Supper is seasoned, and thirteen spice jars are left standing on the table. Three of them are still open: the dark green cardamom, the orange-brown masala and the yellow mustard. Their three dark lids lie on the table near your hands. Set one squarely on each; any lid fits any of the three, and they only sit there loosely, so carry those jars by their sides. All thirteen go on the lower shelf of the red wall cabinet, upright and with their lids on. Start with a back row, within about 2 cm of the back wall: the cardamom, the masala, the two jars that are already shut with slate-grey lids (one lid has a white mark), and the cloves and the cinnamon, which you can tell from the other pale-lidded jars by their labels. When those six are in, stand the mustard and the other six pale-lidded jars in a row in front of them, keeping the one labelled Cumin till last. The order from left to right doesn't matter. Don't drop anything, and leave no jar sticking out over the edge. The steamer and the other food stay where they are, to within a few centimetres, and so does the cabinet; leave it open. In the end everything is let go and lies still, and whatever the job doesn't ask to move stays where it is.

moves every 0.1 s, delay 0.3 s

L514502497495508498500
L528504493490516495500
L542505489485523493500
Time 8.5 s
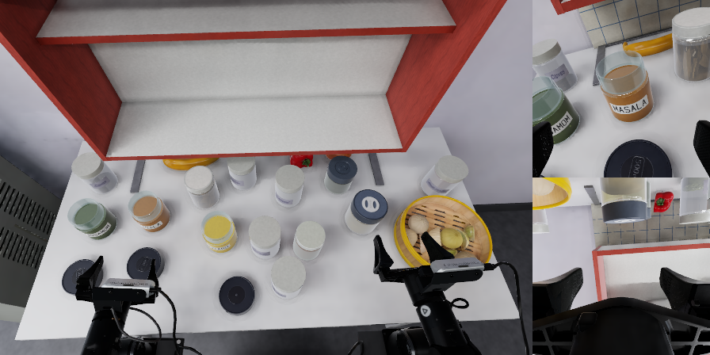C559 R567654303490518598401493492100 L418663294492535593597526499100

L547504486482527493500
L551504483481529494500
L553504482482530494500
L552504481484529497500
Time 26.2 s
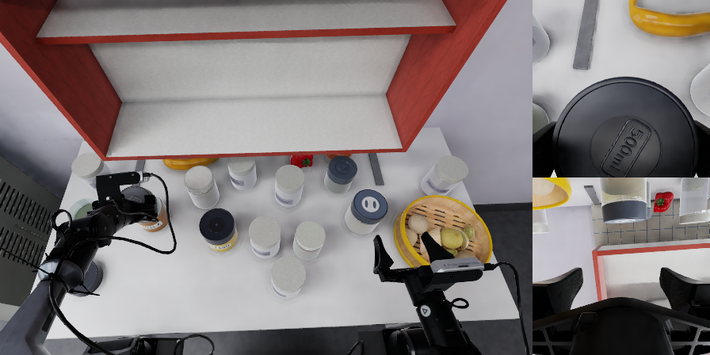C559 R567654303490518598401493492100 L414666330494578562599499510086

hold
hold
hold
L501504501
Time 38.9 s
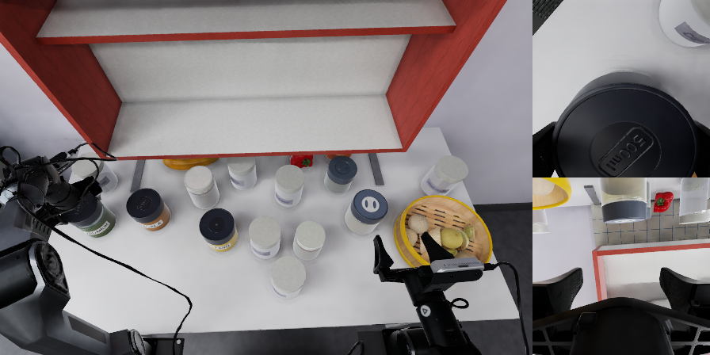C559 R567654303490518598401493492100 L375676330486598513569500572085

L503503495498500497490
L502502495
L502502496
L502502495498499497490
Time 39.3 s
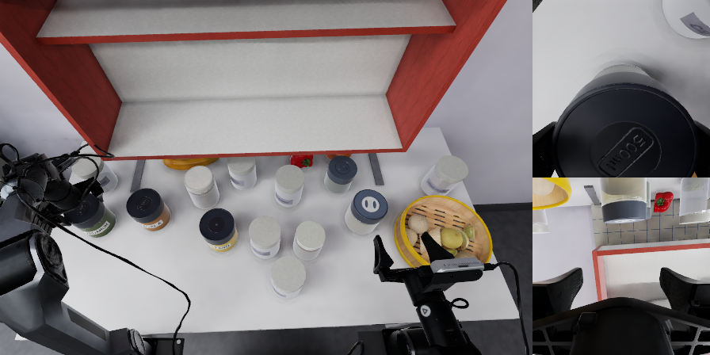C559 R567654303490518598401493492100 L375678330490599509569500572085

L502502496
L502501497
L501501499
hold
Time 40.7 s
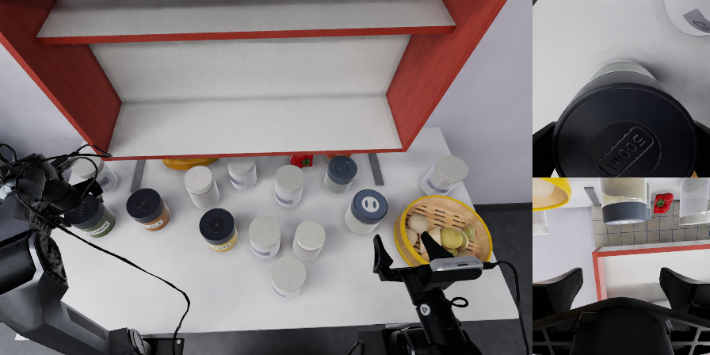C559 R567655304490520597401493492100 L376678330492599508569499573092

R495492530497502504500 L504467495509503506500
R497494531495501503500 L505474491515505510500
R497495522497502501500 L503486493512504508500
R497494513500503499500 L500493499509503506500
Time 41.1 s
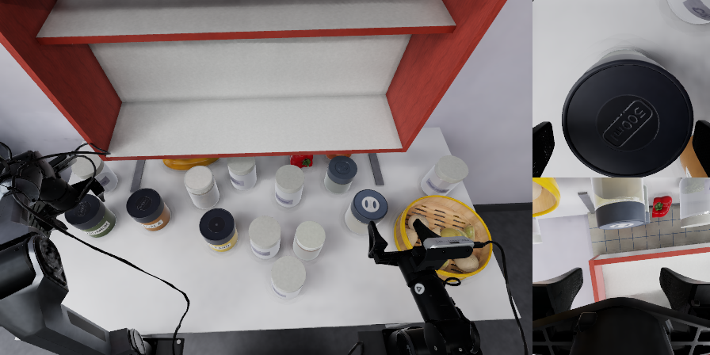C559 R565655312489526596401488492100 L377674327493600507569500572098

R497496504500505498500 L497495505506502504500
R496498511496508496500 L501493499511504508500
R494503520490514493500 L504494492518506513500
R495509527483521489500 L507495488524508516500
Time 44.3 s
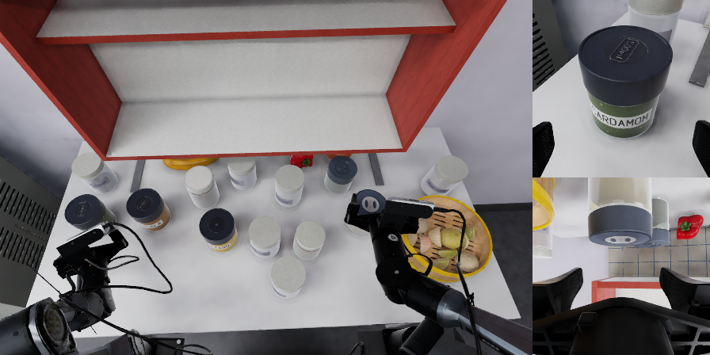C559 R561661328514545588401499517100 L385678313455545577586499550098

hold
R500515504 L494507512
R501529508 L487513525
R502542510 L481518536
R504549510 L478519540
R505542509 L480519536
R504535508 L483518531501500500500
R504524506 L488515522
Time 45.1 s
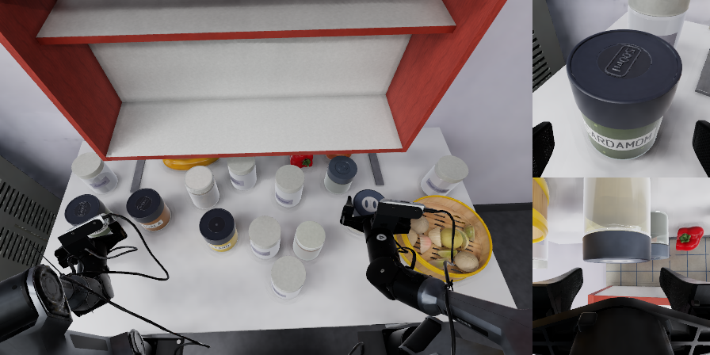C559 R560671331514546588401500516100 L381682321456545577587500550098

R504517504 L491512516
R505508501502500500460 L494507508500500500460
R505503499502501500460 L497505503499500500460
R504501498501501500460 L499504500499500500460
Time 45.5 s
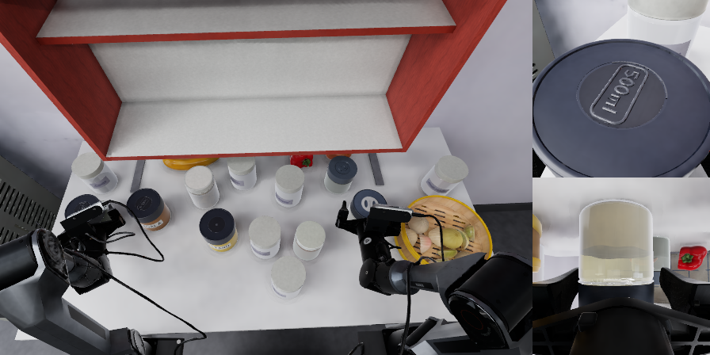C559 R560683334513546588401499516100 L376687331456544578587499550098

R505501497500501500460 L500504500499500500460
R504501497500501500460 L499504500499500500460
R504501497 L499504500499500500460
R504493497 L500496499
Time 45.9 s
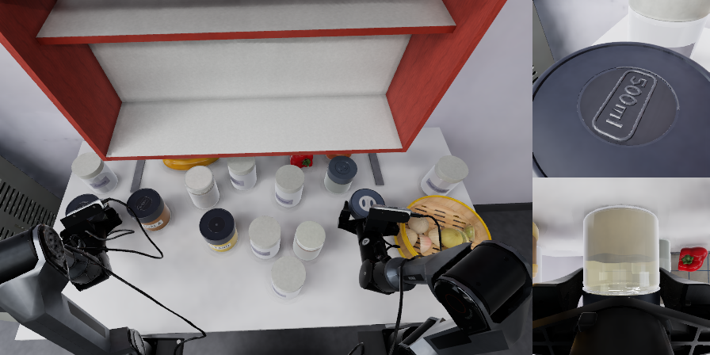C559 R560684335513544589401499515087 L375688333456544578587499550084

R503486498 L500488499
R501477499500498499490 L502480498
R498468503502497499490 L503472499
R498470505504497499490 L502474501
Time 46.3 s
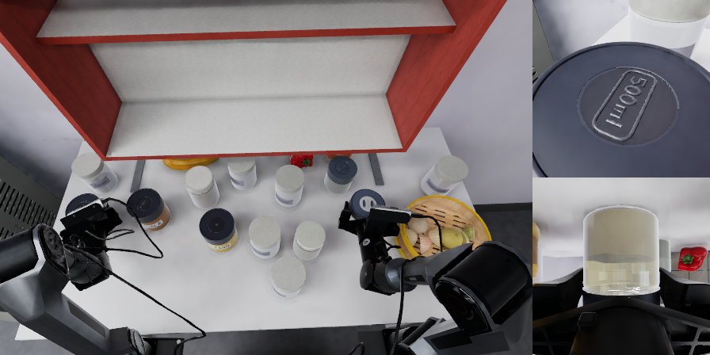C559 R560684334512545588401498515087 L375688333456544578587499550084

R498477507504498499490 L500478503504501502490
R499482508505500500490 L498482505504501503490
R499484509505500500490 L498483505505501503490
R499483509506501500490 L498483505505500503490
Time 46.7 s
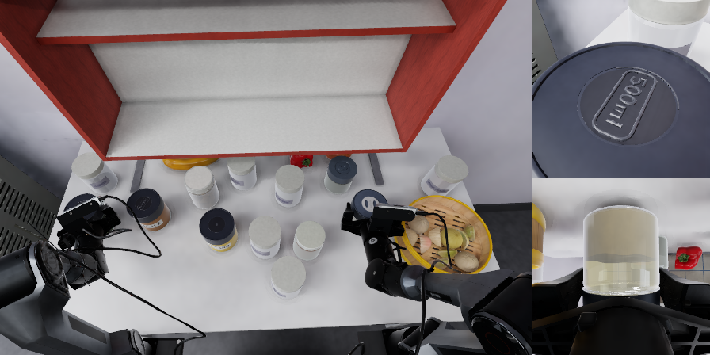C559 R561680332510549587401499512087 L376685331457549575587499550084

R499483509506501500490 L497483506506500503490
R499485508506500500490 L497485505505500503490
R500489505504500500490 L498489504504500502490
R500494503 L498492503503500502490
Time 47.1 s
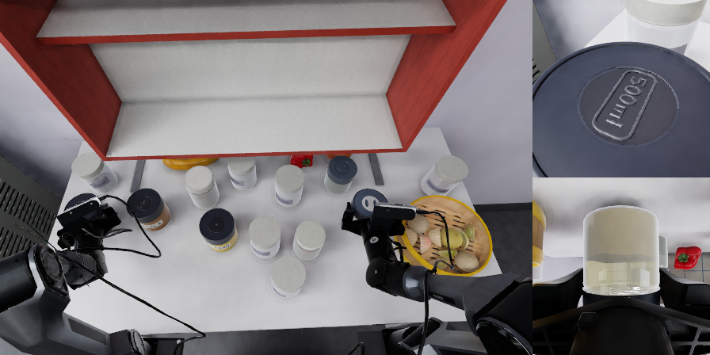C559 R561679332510549587401499512087 L376684331457549576587500549084

R500497502 L499496502
L499498501
hold
hold
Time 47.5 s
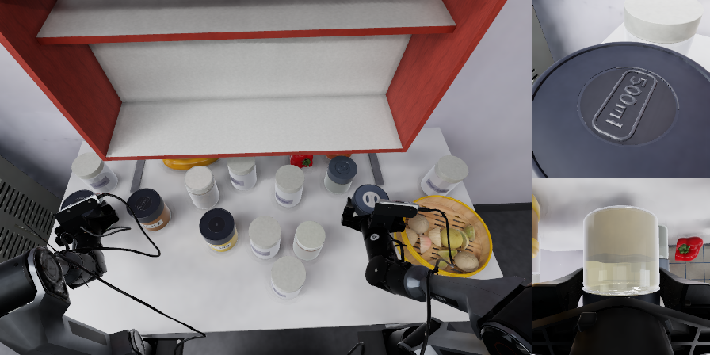C559 R560676334510546588401498512087 L376681332457546578587499549084

hold
R490486503500492500490 L506484499500502500490
R480472506500484500490 L512468499500504500490
R468457509500476499490 L525448500499507499490
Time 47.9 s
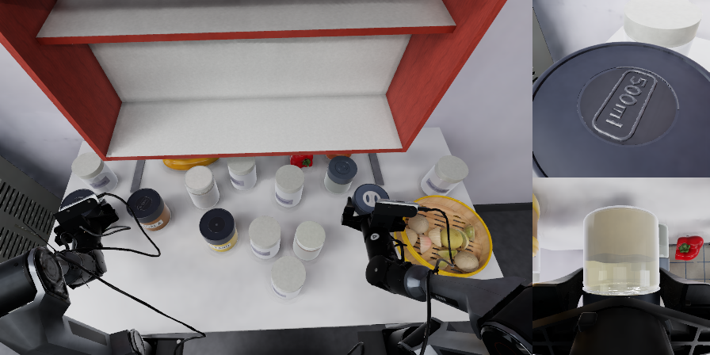C559 R560676334510545589401499512087 L376681332457545578587499549084

R460450510499471498490 L535438502498509499490
R454442510499470498490 L545435504497511498490
R451438510498470498490 L551435507497513498490
R449435512498473498490 L554440512496514498490
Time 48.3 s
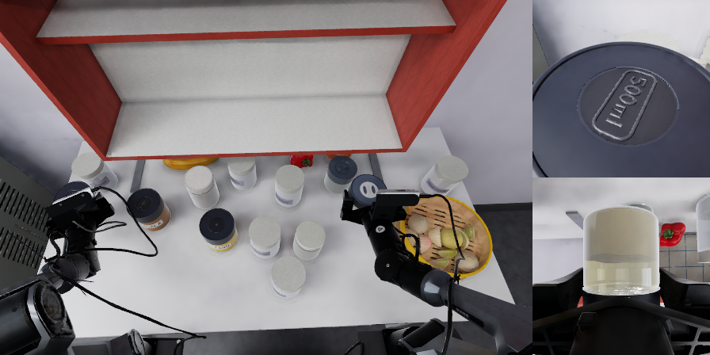C559 R556668336499544590400497500087 L377670333458542580588500547084

R450435515498477499490 L554443517496515498490
R453445523498483499490 L551452528497515499490
R457457531497489500490 L547460538497515499490
R457471546496493500490 L543471554498513499490
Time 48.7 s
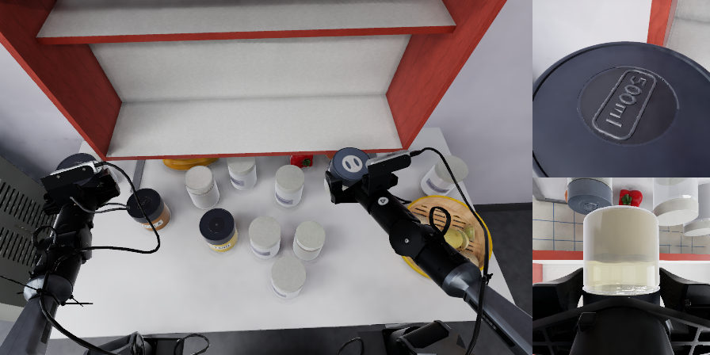C559 R539644342468542585406499465087 L395644338472542586595500531084

R455478556496495501490 L540480566497512499490
R455483563497497501490 L534489576497509499490
R457486564498498501490 L528493580497508500490
R460491561 L518503575498505500490
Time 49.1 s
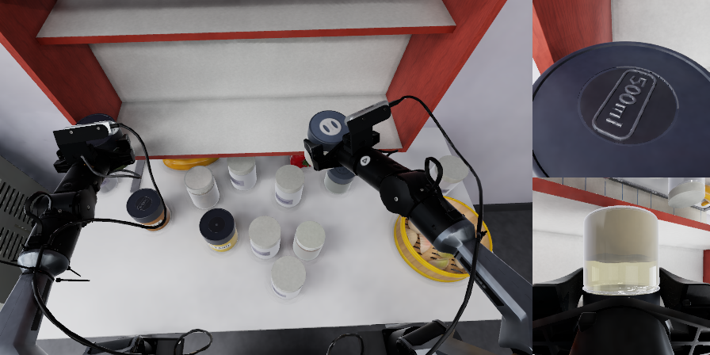C559 R525628355459543580411501454087 L409628353486541590599500516084

R462495558 L510510568498503500490
R466503551498500502490 L505520549
R469508546498501502490 L502527535
R476516533498501502490 L502528518
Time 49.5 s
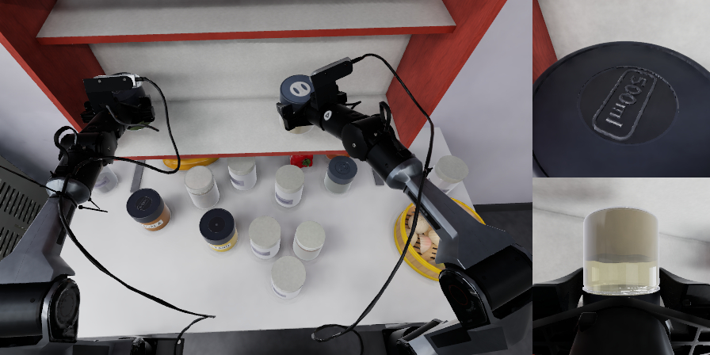C559 R511625377457544579412501452087 L416626380493542590600500508084

R482522523498501502490 L503524510
R488523511 L503512505
R492519505 L503505502
R494507501501500503490 L503502500
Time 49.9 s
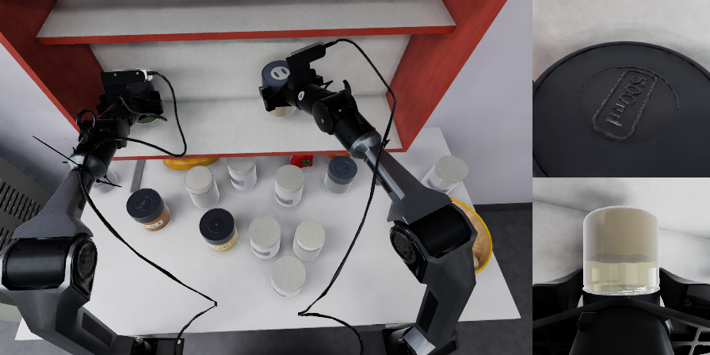C559 R503630392458545579412501453087 L415636391494545589600500507084

R494500498501500503490 L503501499
R495500497 L504502499
R495500497 L504502499
R495500496 L503501500
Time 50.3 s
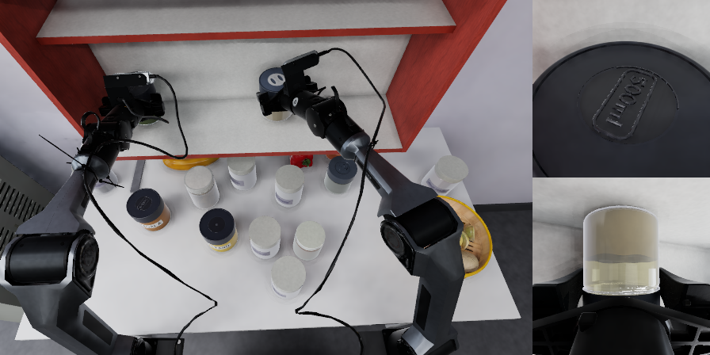C559 R501637395459545579412501453087 L415638391494544590600500507084

R495499496 L502500500
R496499497
R497500497
R498500498
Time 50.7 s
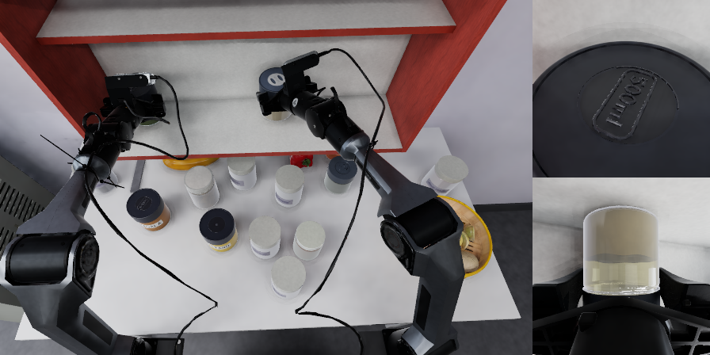C559 R501637395459545579411500454087 L416638391494544589600500507084

hold
hold
hold
hold
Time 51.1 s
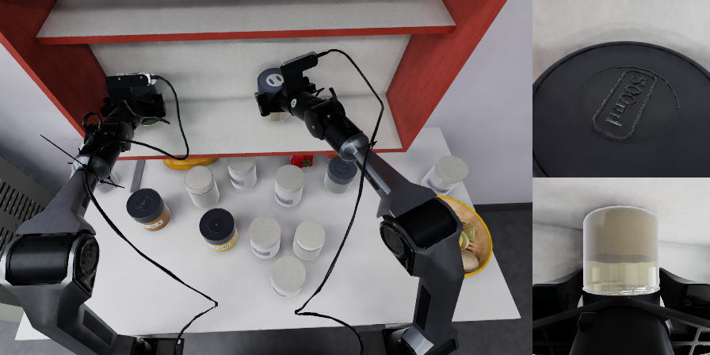C559 R500637395458545579412500453087 L416638391494544589600500507084

R501499499500500500514 L500500500500500500514
R501500499500500500510 L500500500500500500513
R500500500500500500509 L500500500500500500511
R501506501 L500507499
R501513501497500498500 L500515498495500500500
R501514501497500498500 L500515498495500500500
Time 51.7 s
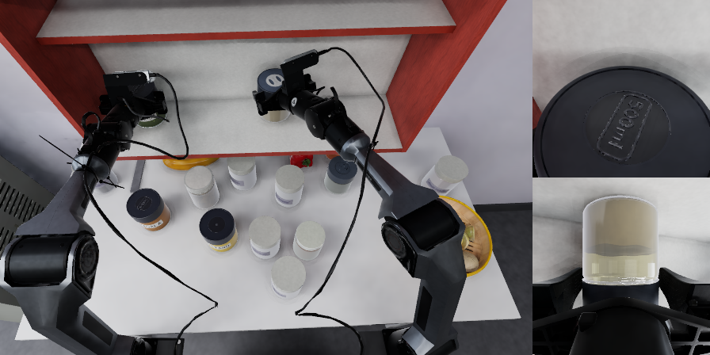C559 R500633394457542580412499453096 L416635392494540591600500507095

R506508491497500498500 L500510488495500500500
R511502481497500499500 L500504478496500500500
R516494470 L501498469497500501500
R519485464 L501491465
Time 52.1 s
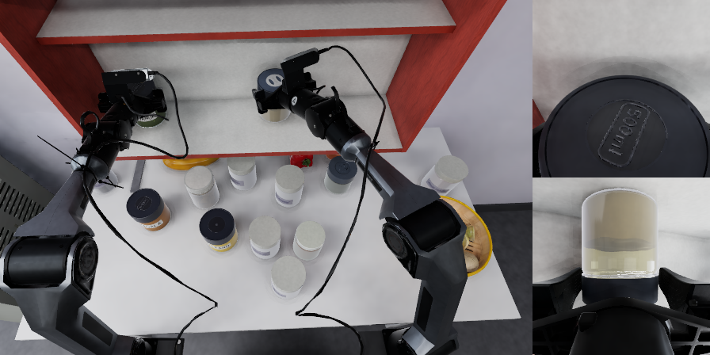C559 R500633394457542580412499453096 L416634392494540592600500507096

R525488458 L502494454498501501500
R530494454 L502501445497501502500
R535506452502502500500 L501513434496501503500
R538514451502503501500 L499523427495500502500
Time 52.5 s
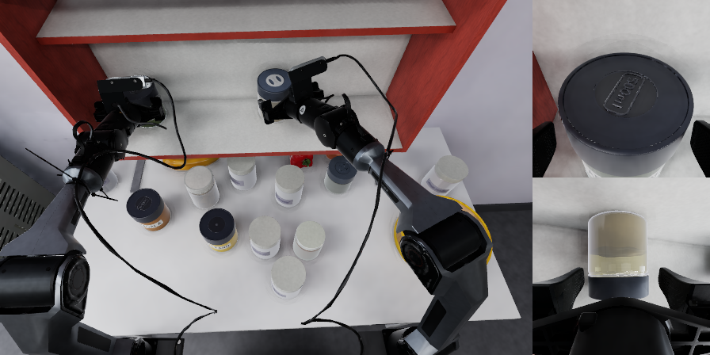C559 R503633386457546578412498453096 L417633384494542590600499507096

R540521451502505501500 L498530426495500501500
R541526452502506501500 L497533427497499501500
R543532452502509501500 L495536430498499500500
R545536451502510501500 L494538431498498500500
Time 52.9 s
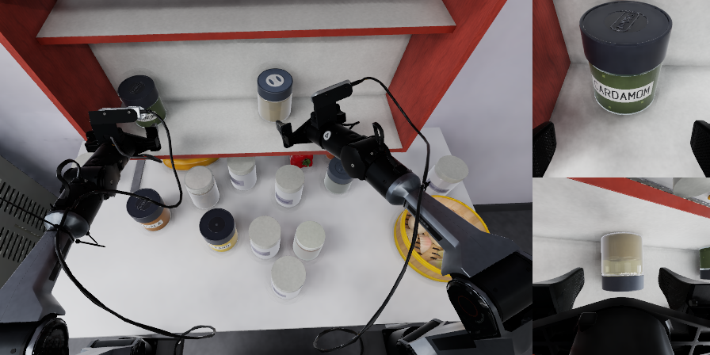C559 R515635367458545579411497454096 L418636360494547588600500506096

R546543454500514501500 L493542436
R547548457499516500500 L493545440499498500500
R546552464497518498500 L493546456500498500500
R545555469496519497500 L493546470500498499500
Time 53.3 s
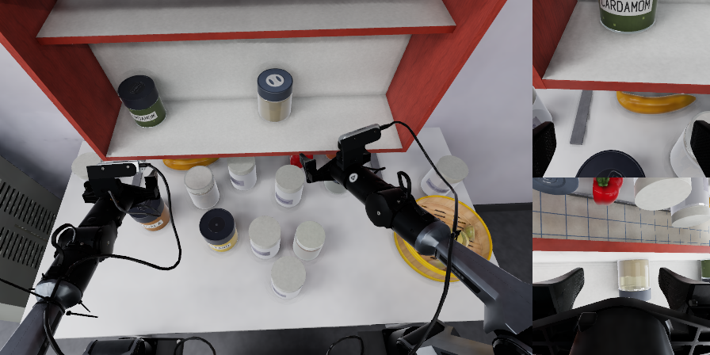C559 R527644353463544582408495461096 L418646338494550586600500507096

R536550483497516495500 L494538490
R529545495497513495500 L496531504
R517536511498508496500 L498519507
R509530521499505497500 L499510504
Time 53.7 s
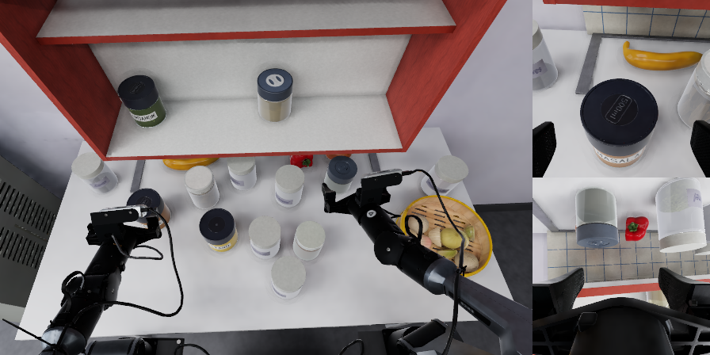C559 R544663339481548586402494482096 L416663321492551585600499510096

R504518517500502498500 L498505500
R502506511 L498505499
R501500505 L498505498
R501500503 L499505498
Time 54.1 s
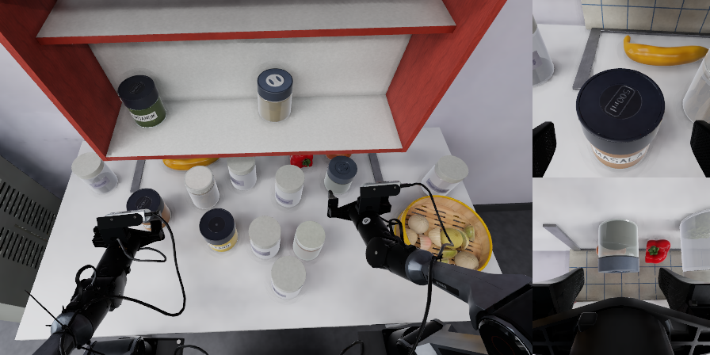C559 R549676342492552585400498492096 L416668323493550586600499509096

R501500502 L499504498
R501500502 L499503499
hold
hold
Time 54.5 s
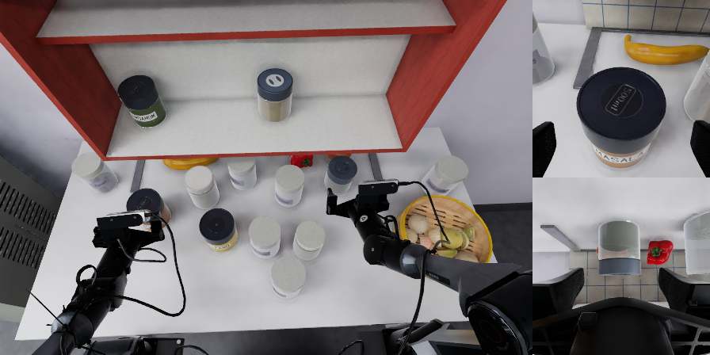C559 R550677343492551586400498492096 L416669322492550586600499509096

hold
hold
hold
R500508513 L500511509
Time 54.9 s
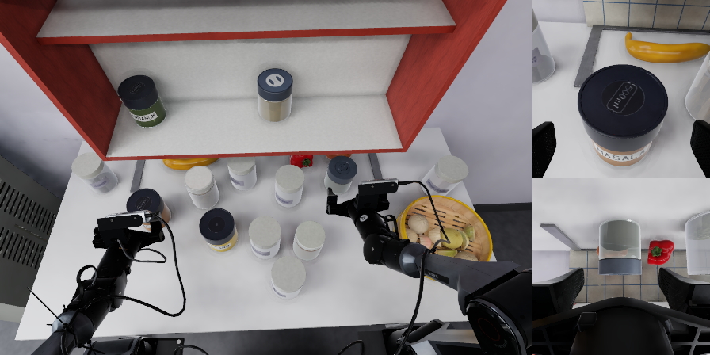C559 R550677344493551586400499492096 L416669322492551586600499510096

R499515527 L499523518
R498520538 L499531525
R497521542 L498533529
R497519538 L498530528
R498517534 L499525528504500500500
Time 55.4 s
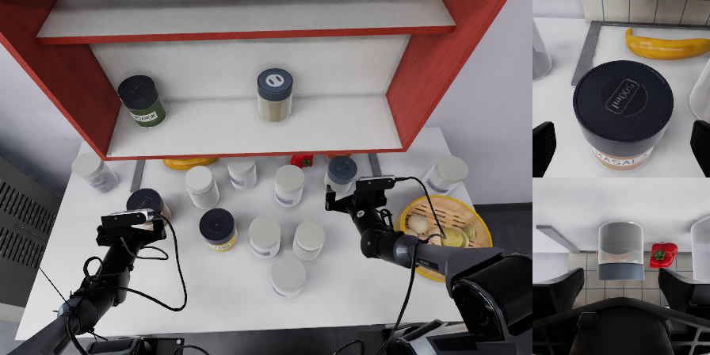C559 R550679347493551586400499492096 L415673325492551585600500509096

R499513525 L500516525504500500500
R499509518 L501511520504500500500
R499505510500500500460 L502504514503500500460
R500502504500500500460 L502499509502500500460
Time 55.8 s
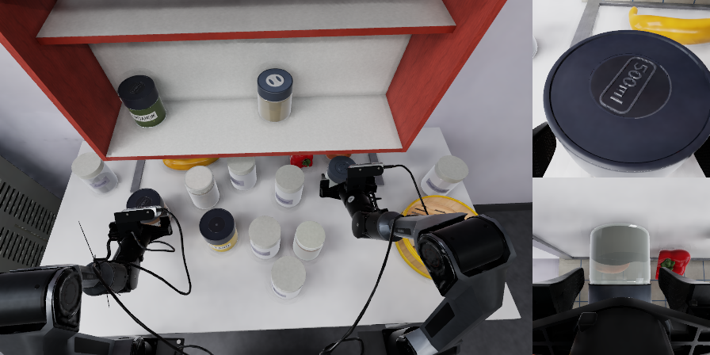C559 R548687361493551586400499492096 L414687332492553584599499510096

R500500501500500500460 L501497506502500500460
R500500500500500500460 L501497505502500500460
R500500500500500500460 L501496506502500500460
R500500500500500500460 L501496505
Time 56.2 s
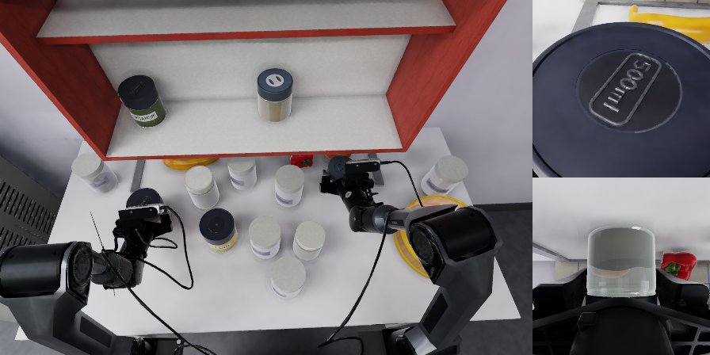C559 R548689365493551586400499492079 L414690335492552585599499510084

R500492499 L501489505
R500483498 L501482504
R500475490500498500490 L503474502
R501468484501497500490 L504466503503501500490
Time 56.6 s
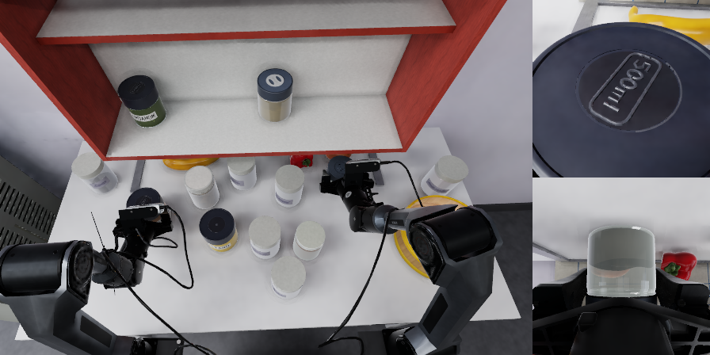C559 R548689365493551586400499492079 L414690336492552585599499510084

R501465477503496500490 L504470505504501500490
R501468473503495499490 L502477506505501500490
R500477481503495499490 L501484506505501500490
R500484491503497499490 L501486506505501500490
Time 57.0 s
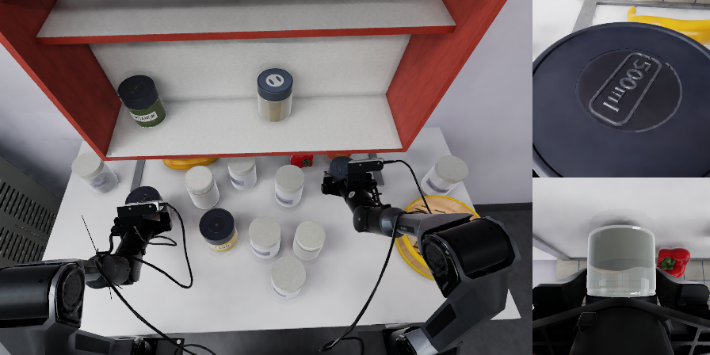C559 R548684361491554584400498490079 L415686335492555583599499510084

R500488499503499500490 L501485507506501501490
R500488501504500500490 L501485507506501501490
R500488502504500501490 L501487506505501500490
R500488502504500501490 L501490505504501500490
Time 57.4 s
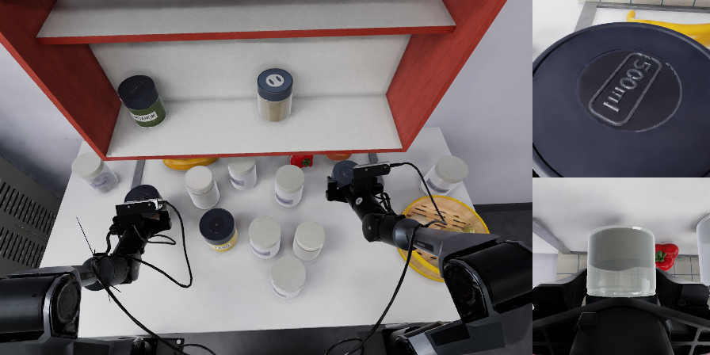C559 R549680355488554583401499486079 L415684335492555583599499510084

R500489502503500500490 L501493504
R500493502 L500496502
R500496501 L500498501
R500498501
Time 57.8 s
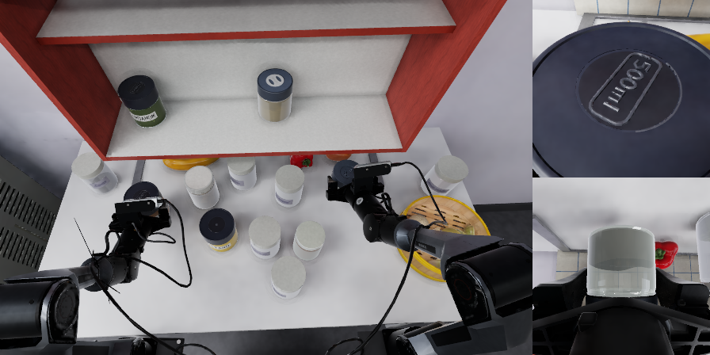C559 R549679355487553584401499485079 L415682336493553585600499509084

R500498501
hold
hold
hold
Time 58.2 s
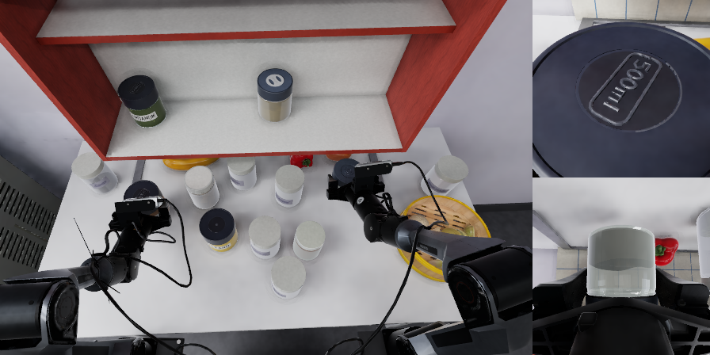C559 R549678355487552584401499486079 L416681336493551585600500508084

R500489487501496500490 L507486499500501500490
R501478473501492500490 L514471499500504500490
R502462466500491500490 L525453498499507500490
R502455465498491500490 L532445497498510501490
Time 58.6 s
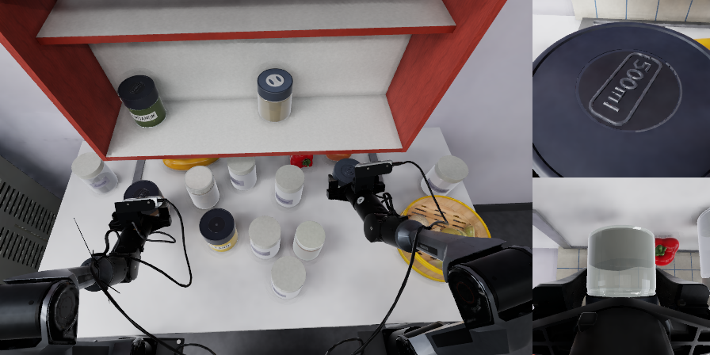C559 R549677355487552585401500485079 L416681336493551586600499508084

R502442476497496500490 L539440497497512501490
R504432486496501500490 L541438498496513501490
R505432503497506500490 L544441503496513501490
R505437515497510500490 L544443508496513501490
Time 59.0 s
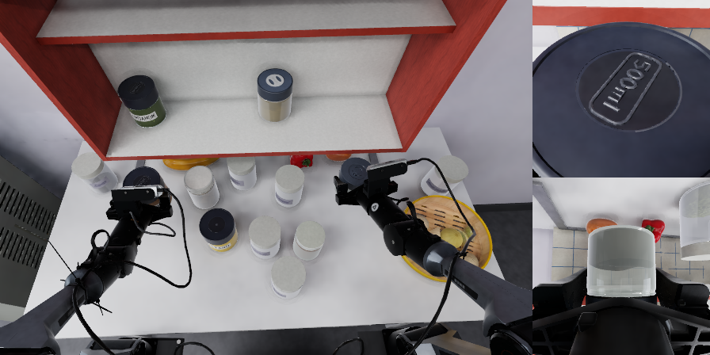C559 R549662346479549585403500476079 L423663338500548588600499501084

R506452533497515500490 L543453520497512501490
R506462546497517500490 L542461529497511501490
R508476561497520500490 L544473544497509501490
R509484569497523500490 L546481554496508501490
